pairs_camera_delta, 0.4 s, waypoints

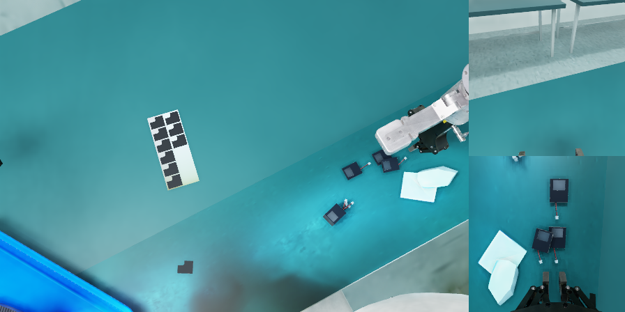R 328 -27 983, -18 35 92, -45 -86 24, 13. L -425 6 852, -13 -62 77, 98 -17 3, 69. Camera 976, 0 -28 -96

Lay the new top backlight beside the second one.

R: position x=-31 y=+37 z=-2 rotation rx=+7.4 ry=-0.7 rz=+14.4 grip=+21
